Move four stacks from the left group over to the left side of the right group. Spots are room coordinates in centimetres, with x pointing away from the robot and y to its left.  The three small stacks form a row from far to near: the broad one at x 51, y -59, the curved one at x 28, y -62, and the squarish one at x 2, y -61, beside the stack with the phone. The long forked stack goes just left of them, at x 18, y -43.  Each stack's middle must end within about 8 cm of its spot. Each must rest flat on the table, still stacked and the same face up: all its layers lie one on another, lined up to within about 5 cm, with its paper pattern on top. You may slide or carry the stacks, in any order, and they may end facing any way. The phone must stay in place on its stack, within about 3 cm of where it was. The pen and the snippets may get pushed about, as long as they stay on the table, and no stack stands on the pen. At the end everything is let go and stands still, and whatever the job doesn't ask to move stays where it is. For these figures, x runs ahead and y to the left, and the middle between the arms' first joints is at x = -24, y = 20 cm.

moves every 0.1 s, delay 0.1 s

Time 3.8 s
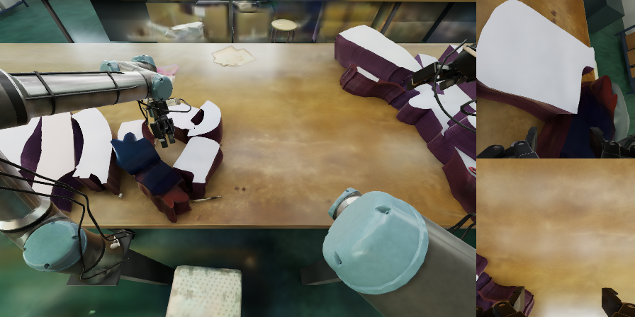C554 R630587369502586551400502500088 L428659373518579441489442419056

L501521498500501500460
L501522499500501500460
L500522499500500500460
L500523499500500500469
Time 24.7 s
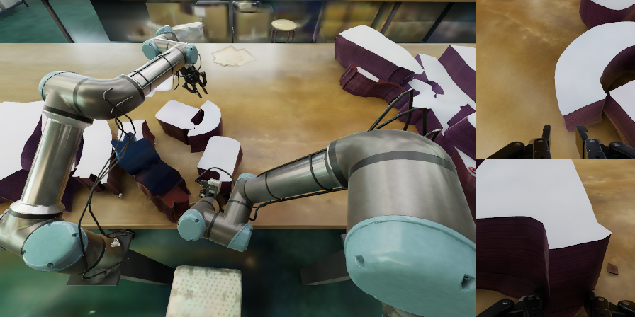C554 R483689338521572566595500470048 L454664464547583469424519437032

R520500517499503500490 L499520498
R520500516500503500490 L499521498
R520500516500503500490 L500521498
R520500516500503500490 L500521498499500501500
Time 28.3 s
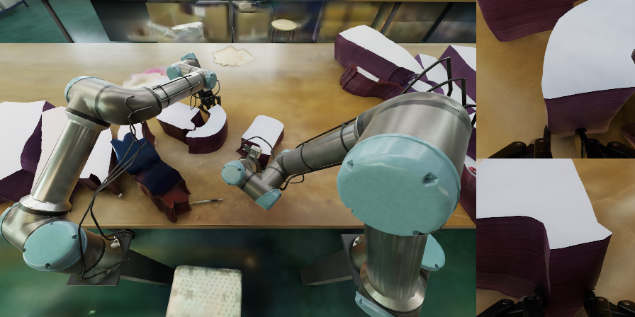C554 R525690373538572558584500445048 L470690449538582457420505441031

R521500514500505500490 L517501482498505502500
R522500514500505500490 L517500481498506502500
R522500514500505500490 L517500480498506502500
R522500514500505500490 L517500480498506502500
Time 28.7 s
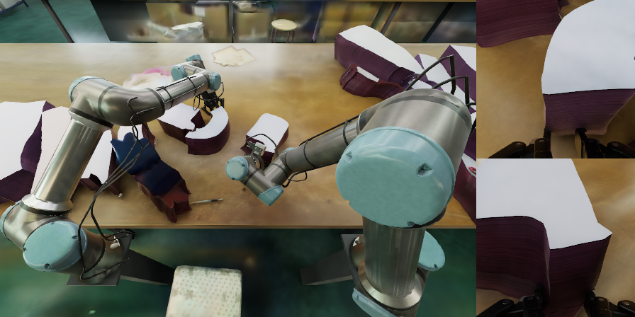C554 R529690375540572557582500442048 L474690446535582454418503443031

R522500514500505500490 L517499480498506502500
R521500514500505500490 L516499481499506502500
R521500514500505500490 L515498480499506502500
R522500514500506500490 L514498480500507501500
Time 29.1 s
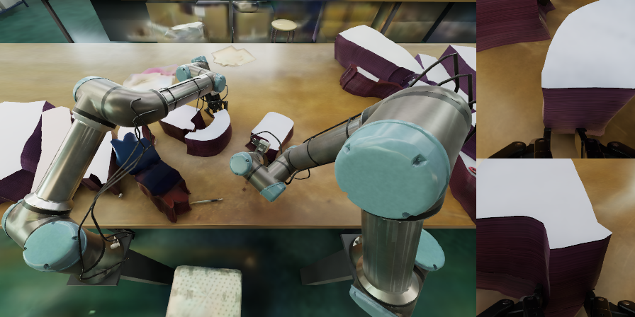C554 R534690379543572555579500439048 L478691441531582451415501448031

R522500513500506500490 L513498478500507501500
R522500513500506500490 L513498478500508500500
R523500513500506500490 L512498477500508500500
R523500514500506500490 L512498477500508500500
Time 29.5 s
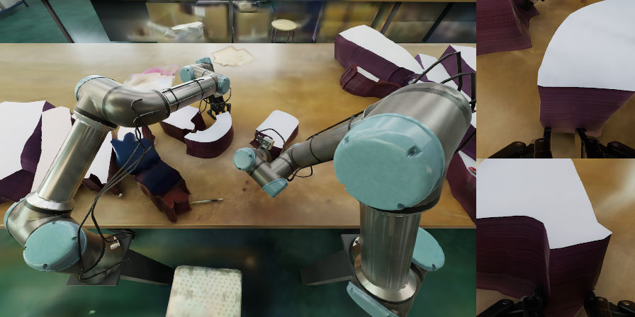C554 R539690382545572553576500435048 L481691436527582449412500453031

R523500514500506500490 L512498477500508500500
R522499513500506500490 L512498478500508500500
R521499513500506500490 L511498479500508500500
R521499513500506500490 L510498479500508500500
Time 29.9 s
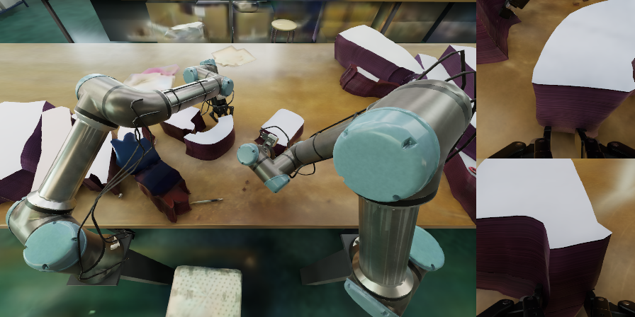C554 R544690385547572551573500432048 L483691431524582448409500458031

R521499513500506500490 L508498479500508500500
R522500514500506500490 L508498479500508500500
R522500514500506500490 L507498479500509500500
R522500514500506500490 L507498479500509500500
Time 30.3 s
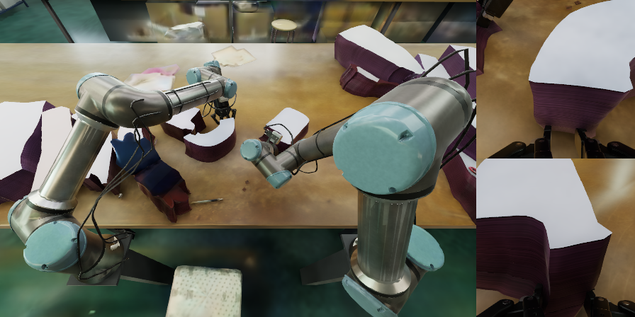C554 R549690388550572548570500429048 L485690426521582446407500464031

R522500514500506500490 L507498479500509500500
R521500514500506500490 L507498480500508500500
R520500513500506500490 L506498481500508500500
R519500512500505500490 L505498483500507500500
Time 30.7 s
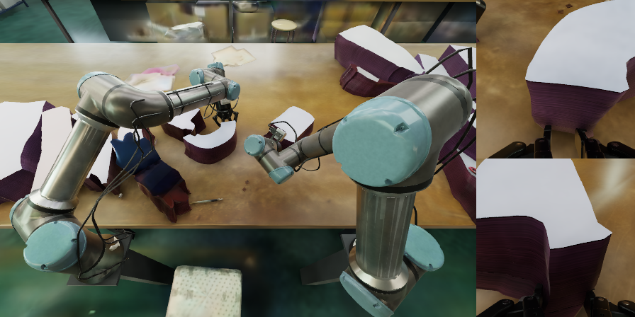C554 R554690392552572546566500425048 L487690421517582445404500472031

R517500511500505500490 L504498485500507500500
R516500510500504500490 L503498486500506500500
R514500509500504500490 L502498488500506500500
R513500508500504500490 L502498489500505500500
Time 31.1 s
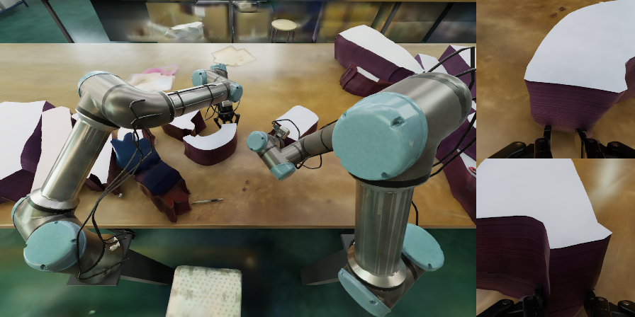C554 R558690394554572544564500423048 L488690418514582444403500476031

R512499507500503500490 L502499490500505500500
R511499507500503500490 L502499491500504500500
R510499506 L501499492500504500500
R509500506500503500490 L501499492500503500500
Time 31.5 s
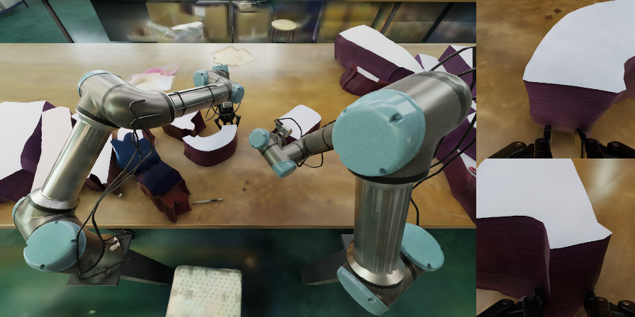C554 R560690396555572542562499421048 L488690416512582444402500480031

R508500505 L501499493
R507500505 L501498493500503500500
R507500504 L501498494
R506500504500502501490 L501498495
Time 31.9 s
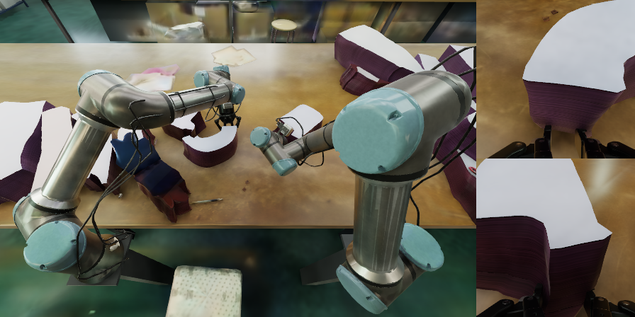C554 R562690397556572541560499420048 L488690414510582443402500482031

R506500504 L501498495
R505500503 L501498495500502500500
R505500503 L501499496
R505499503 L501499496
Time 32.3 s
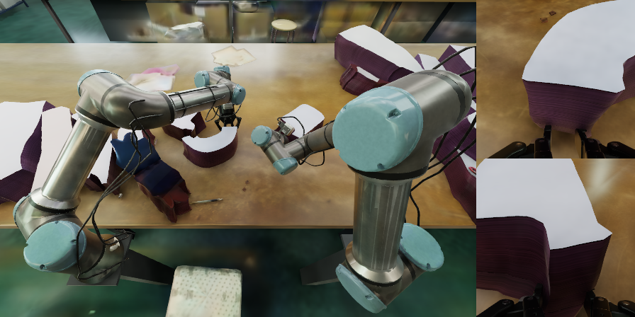C554 R563690398556572541559500419048 L488690413510582443401500484031

R505499503500501500490 L501499496500502500500
R505499503 L501499496
R504499502 L501498496
R504499503500502500490 L501498496500502500500
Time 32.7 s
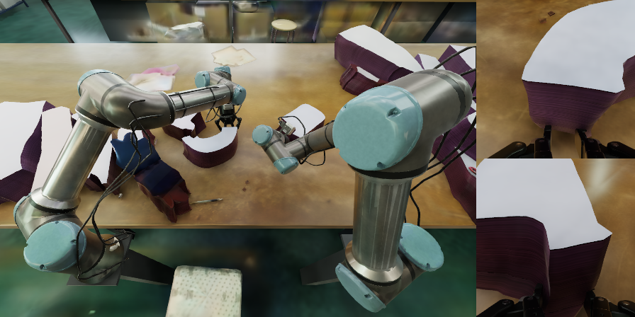C554 R564690398556572540559500419048 L488690412509582443401500485031

R504499503 L501498496
R505500503 L500499496
R504500503 L500499496500502500500
R504500502 L500499497
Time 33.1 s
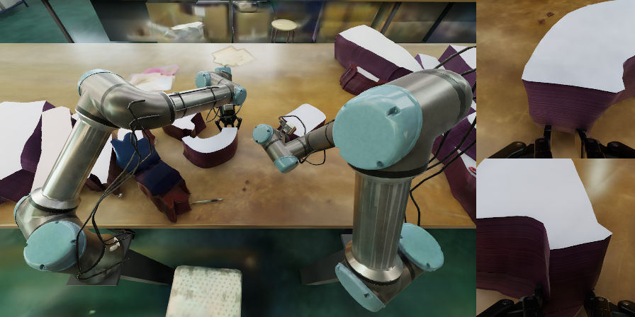C554 R565690399556572540558499419048 L489690412508582443401500486031

R503500501 L500498498
R502500501 L500498498
L500498498
L501498499
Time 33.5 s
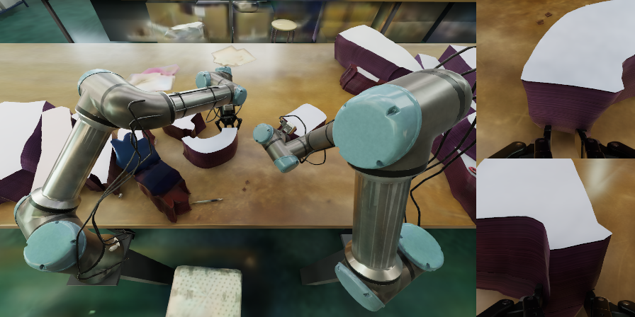C554 R565690399557572539558500418048 L488690411508582443401500487031

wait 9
R505499503500502500490 L499501502
R510499506500503500490 L499501504
R515499510500505500490 L499501506
R518499512501506500490 L499502507
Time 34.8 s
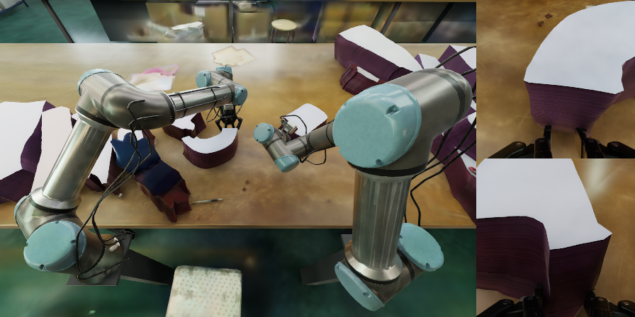C554 R567690400557572539556500417048 L489689412508582443401501487031

R519499514501506500490 L498503507
R520499514501506500490 L498504507
R520498515501506500490 L498503507
R519498514501506500490 L499503507
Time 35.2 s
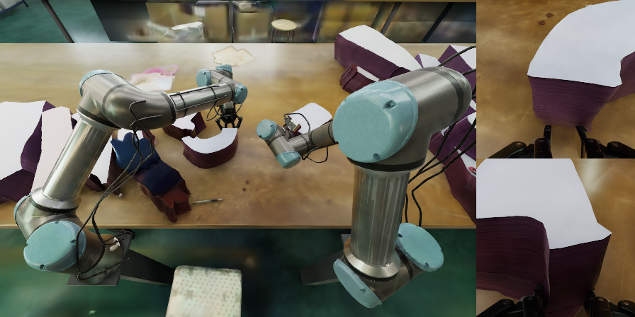C554 R571689402559572536553500415048 L489689413508582443401501487031

R520498514501506500490 L499504505498501501540
R520499514500506500490 L499504502496502501540
R520499515500506500490 L499504500494504501540
R521499515500506500490 L499504498493504500540
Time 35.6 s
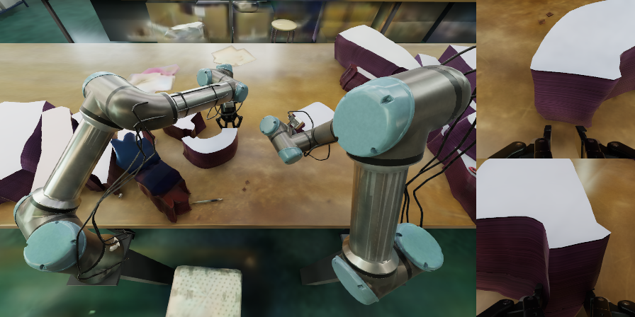C554 R577689406561572533548500412048 L489689414507581442401500488039

R521499515500506500490 L499504497493505500540
R521499515500506500490 L499504497493505500533
R521499515500506500490 L499504497493505500518
R520500514500506500490 L499504497493505500517
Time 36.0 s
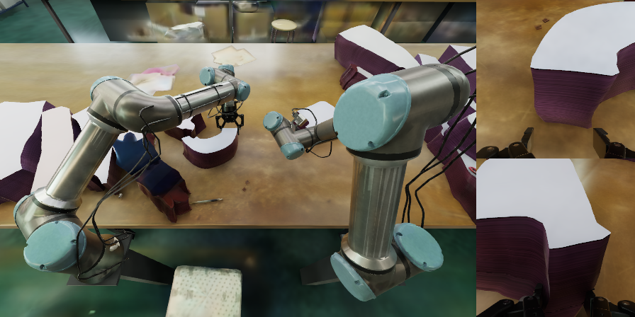C554 R582689409563572530543500410048 L489689414505578437400500493075

R519500514501506500490 L498504497493504500513
R519500514501506500490 L498504497493504500500
R520499514501506500490 L499504497493505500500
R520499515500506500490 L499504497492505500500
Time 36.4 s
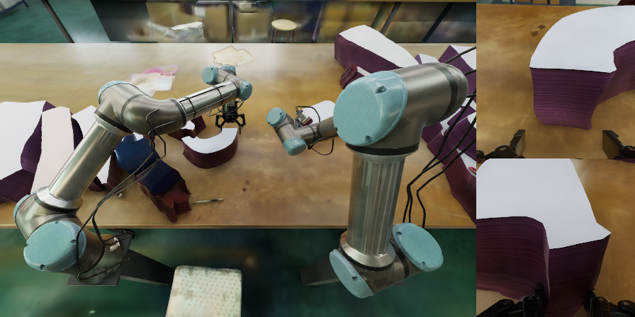C554 R586689412564572528539500408048 L489689413503575434400500496088

R521499515500506500490 L499504497492505500500
R521499515500506500490 L499504497492505500500
R521499515500506500490 L499504496492505500500
R520499514500505500490 L499504497493505500500
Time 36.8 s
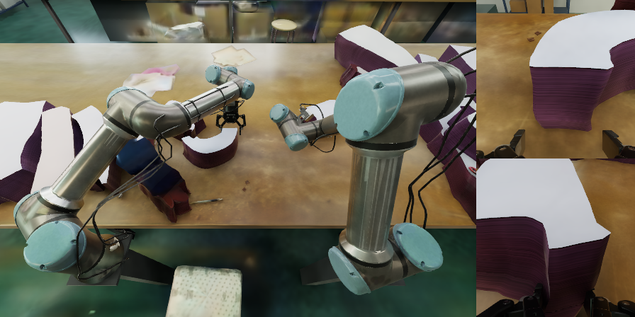C554 R591689415565572524535500406048 L490690413500571429400500500088

R520500514500505500490 L499504492495503500500
R520500514500505500490 L499504487496502500500
R520500515500506500490 L499503483
R520499515500506500490 L499503480
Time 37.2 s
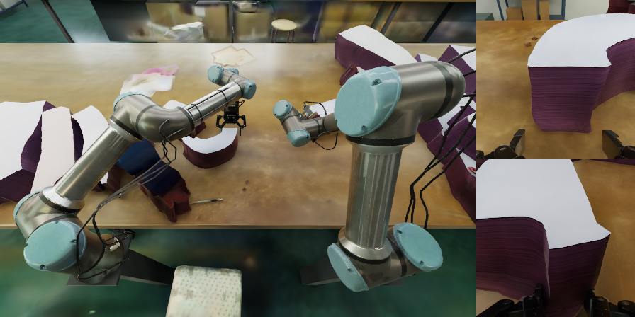C554 R596689419566572521530500405048 L489691411498567426400500503088

R520499515501506500490 L499500479
R521499515501506500490 L499500478
R521499515501506500490 L499500478
R520499514500505500490 L499500479
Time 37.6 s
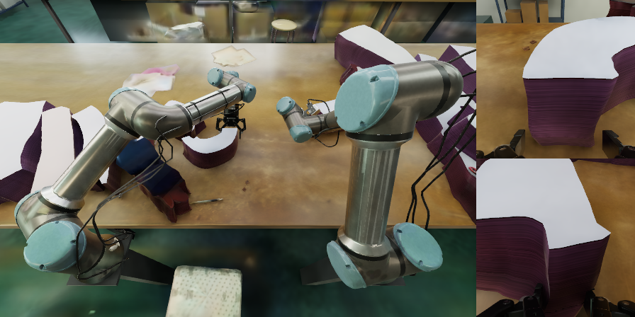C554 R600689421567572518526500403048 L489690407498567425400501503088

R520499514500505500490 L499500484
R520499514500505500490 L499501489
R520500514500506500490 L499501493
R520500515500506500490 L500501496
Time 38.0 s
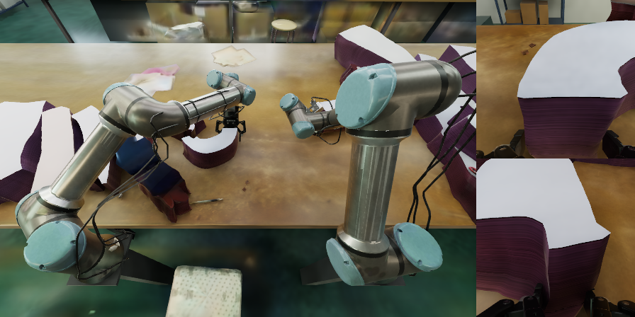C554 R606689425568572515521500402048 L489690403498567425400501503088

R521500515500506500490 L500500497
R521500515500506500490
R521499515500506500490
R520499514500505500490
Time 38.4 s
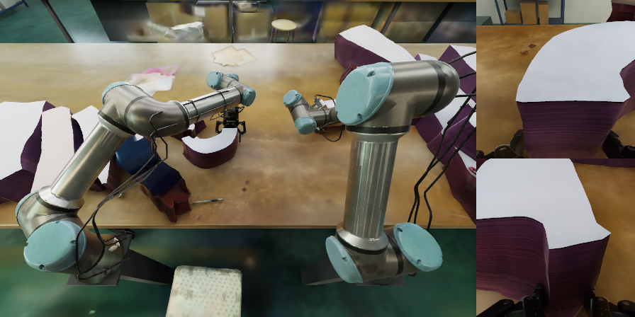C554 R611689428569572511516500401048 L489690402498566425400500503088

R520499514500505500490 L500500500500500501460
R520499514501505500490 L500500500500500501460
R520500514501505500490 L500500501500500500460
R520500515501506500490
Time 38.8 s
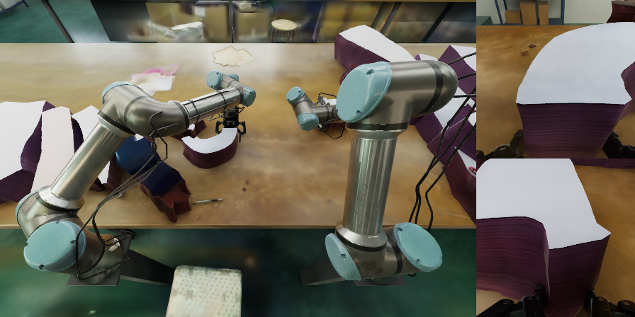C554 R615689431569572509513500401048 L489690402498566425400500503083

R521500515500506500490 L500501501500500500460
R521499515500506500490 L500502501500500500460
R521499515500506500490 L500502500500500500460
R520499514500505500490 L499502500500500500460
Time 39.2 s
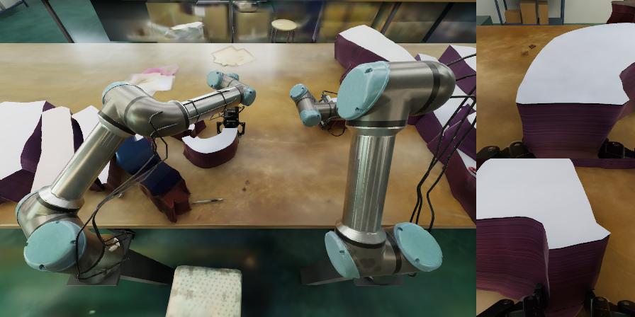C554 R620689435569572505507500400048 L489690402497567425400500503069

R520499514500505500490
R520499514500505500490
R520499514500505500490
R521500515500505500490
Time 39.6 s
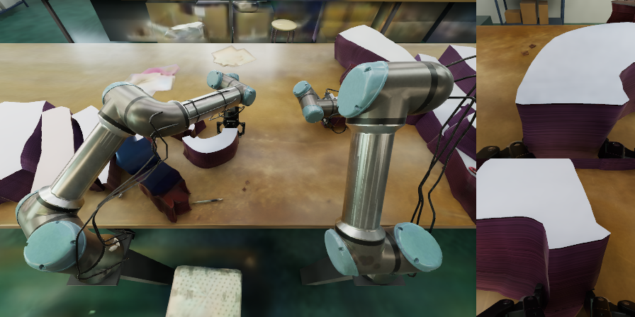C554 R625689438569572502503500400048 L489690402498567425400500503069

R521500515500506500490
R521500515501506500490
R521500515501506500490
R520499514500505500490
